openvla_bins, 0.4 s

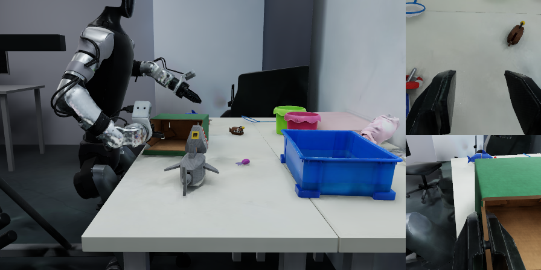R -163 -24 1139, 17 -16 97, 99 4 -16, 2. L -16 -136 1416, 84 54 11, 0 21 -98, 48. Camera 272, 0 -98 -20

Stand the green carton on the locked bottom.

141 109 125 99 125 132 0 128 128 128 128 128 128 152
